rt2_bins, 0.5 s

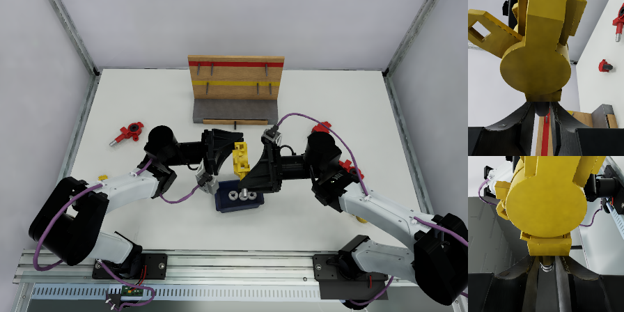R 138 -3 262, -4 100 -5, 3 -5 -100, 17. L 266 7 252, 4 -100 6, -16 -7 -98, 17. Camera -174 16 938, 50 0 -87, 1 -100 0

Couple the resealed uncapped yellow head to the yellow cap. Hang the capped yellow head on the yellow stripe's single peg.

0 127 129 131 127 140 128 255 129 128 131 128 116 128 255
